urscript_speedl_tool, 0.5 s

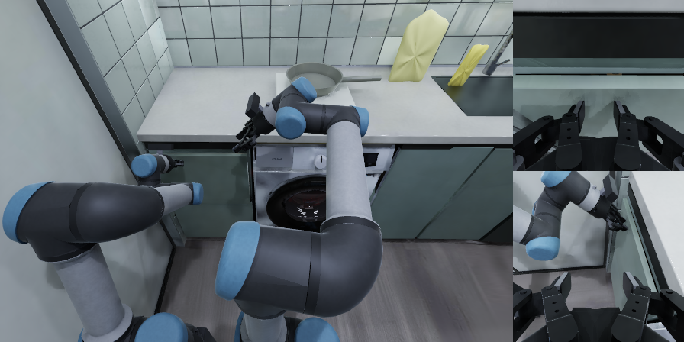R -74 569 668, -70 71 8, 11 0 99, 60. L -380 794 799, 3 69 73, 100 0 -3, 35. Camera 1496, -2 73 68, 100 2 0

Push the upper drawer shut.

speedl(in_tool([0.001, -0.001, -0.001, 0.00, 0.00, 0.00]), a=5) # right
rq_move(76) # right
speedl(in_tool([0.006, -0.001, 0.008, 0.01, 0.01, -0.01]), a=5) # left
rq_move(150) # left
